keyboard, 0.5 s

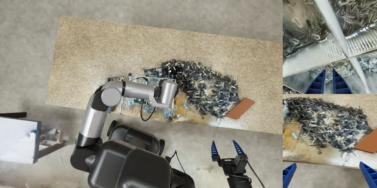R 428 861 -192, -3 57 82, 100 2 2, 102. L 169 1001 135, 18 94 30, -86 0 51, 11. Camera 1034, 0 100 8, 100 0 0

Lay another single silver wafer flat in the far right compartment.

L> w1 z15
